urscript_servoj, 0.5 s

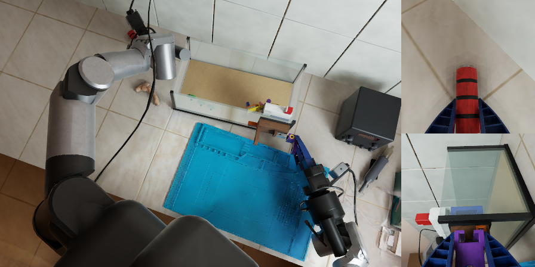R joints -44 -47 70 -65 -29 -45 28, 490 -46 95, 55 84 0, -1 0 -100, 32. L joints -68 62 -92 -60 52 64 -21, 466 569 15, 18 68 -71, 96 -28 -2, 24. Camera 127 12 1055, 21 17 -96, 64 -77 0
servoj([-0.7757, -0.8140, 1.2217, -1.1380, -0.5049, -0.7818, 0.4893]) # right
rq_move(175) # right
servoj([-1.1863, 1.0871, -1.6071, -1.0525, 0.9072, 1.1159, -0.3723]) # left
rq_move(196) # left

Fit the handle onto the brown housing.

rq_move(255) # right
servoj([-1.3461, 1.2849, -1.5695, -1.3704, 0.9497, 1.3280, -0.3634]) # left
rq_move(255) # left
